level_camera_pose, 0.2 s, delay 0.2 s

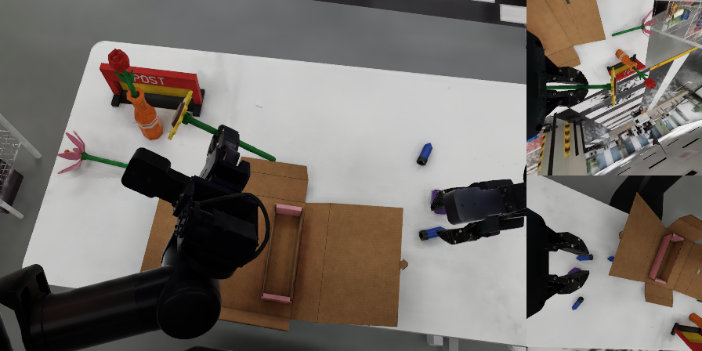R 342 825 240, -28 95 11, -15 -16 98, 37. L -67 670 336, -3 56 83, 50 -71 50, 10. Camera 926, 0 93 37, 100 0 0
R585706310472595511485484598037 L483667334497556583550429550010

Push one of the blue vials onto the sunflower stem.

R591709308473595513484482597037 L483667334497556583550429550000
